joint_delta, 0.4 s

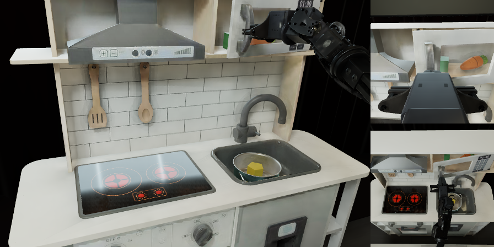R joints -14 -28 8 30 28 -28, 312 -43 383, 100 -1 -8, -1 -100 -1, 0. Camera -187 333 446, 83 -39 -39, -41 -91 4

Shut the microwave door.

R584612386256522717500
